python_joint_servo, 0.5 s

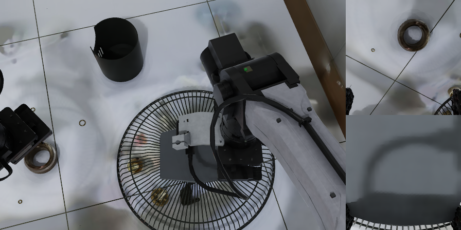R joints 10 90 69 -70 1 -71, 262 -137 110, -2 -3 -100, 98 -17 -1, 92. L joints 7 92 81 -74 0 -29, 299 218 151, 8 1 -100, 58 -81 4, 93. Camera 72 3 787, 37 -7 -93, -18 -98 0
right.servo_j([0.177, 1.575, 1.209, -1.228, 0.026, -1.231])
right.gripper.move(0.092)
left.servo_j([0.126, 1.607, 1.405, -1.283, 0.001, -0.509])
left.gripper.move(0.093)

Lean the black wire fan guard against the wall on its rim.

right.servo_j([0.217, 1.469, 1.508, -1.412, 0.278, -1.000])
right.gripper.move(0.078)
left.gripper.move(0.094)
